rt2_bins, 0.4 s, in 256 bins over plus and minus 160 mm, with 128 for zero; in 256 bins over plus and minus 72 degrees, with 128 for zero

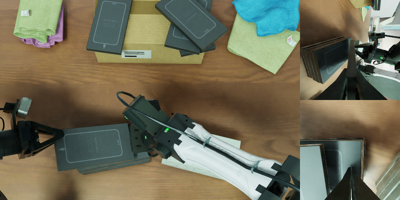R 228 34 82, 19 30 -93, 19 -95 -27, 0. L 215 234 164, 28 -86 -42, 6 -42 90, 12. Camera 32 11 904, 35 0 -94, 0 -100 0

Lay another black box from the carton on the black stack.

0 128 128 128 128 128 128 255 131 125 119 128 130 126 255
